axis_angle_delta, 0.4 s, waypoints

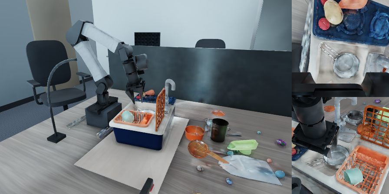R 197 19 45, 20 19 -96, 94 24 24, 38. Camera 554 -705 369, -37 86 -35, 92 40 0

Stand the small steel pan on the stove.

position: -0.1 -0.2 -7.0; rotation: -0.14 0.95 0.27 7.2; gripper: 3.8
